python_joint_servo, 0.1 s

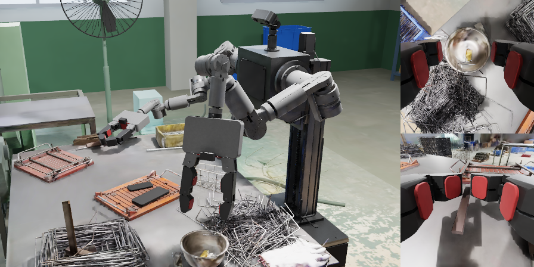R joints 133 -50 -110 -29 126 63 -99, 706 -409 63, 76 60 -25, 62 -79 -2, 2. L joints -154 -91 93 -82 17 134 -39, 532 588 182, 20 24 -95, 74 -67 -2, 106. Camera 949 1676 859, -32 -88 -34, -94 34 0
right.servo_j([2.317, -0.864, -1.924, -0.505, 2.204, 1.108, -1.730])
right.gripper.move(0.002)
left.servo_j([-2.681, -1.582, 1.617, -1.434, 0.297, 2.332, -0.683])
left.gripper.move(0.106)

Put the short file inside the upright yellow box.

right.servo_j([2.311, -0.865, -1.916, -0.506, 2.212, 1.108, -1.732])
right.gripper.move(0.000)
